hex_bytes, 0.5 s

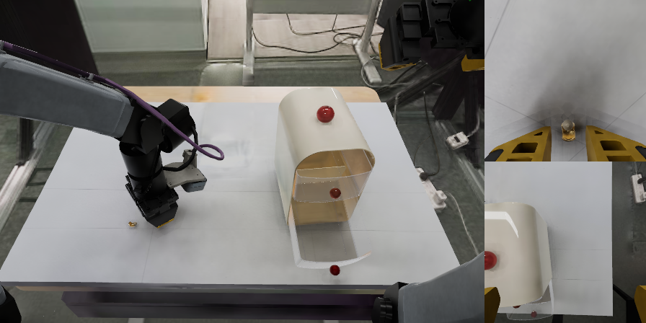R 248 240 400, -2 87 49, 100 1 2, 93. L -160 551 370, -1 100 0, 57 0 -82, 20. Camera 566, 0 74 68, 100 0 0

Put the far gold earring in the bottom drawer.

80080080080080080000080A8057F67FD80A817F73
